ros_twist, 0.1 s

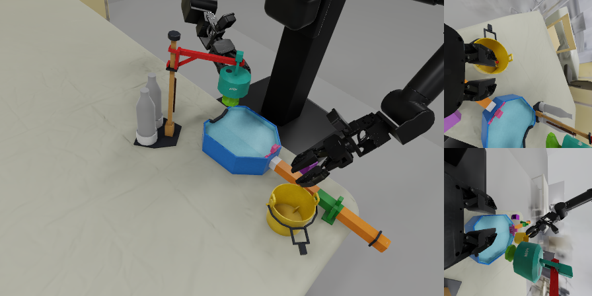R 230 61 198, 0 90 -44, 100 0 0, 41. L 351 443 141, 63 -34 -70, -57 -82 -11, 34. Camera 989 687 865, -52 -46 -72, -75 65 13

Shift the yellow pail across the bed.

right_twist: {linear: {x: 0.000, y: 0.000, z: 0.000}, angular: {x: 0.00, y: 0.00, z: 0.00}}
right_gripper: {position: 0.040}
left_twist: {linear: {x: 0.032, y: -0.008, z: -0.086}, angular: {x: 0.02, y: 0.00, z: 0.02}}
left_gripper: {position: 0.033}
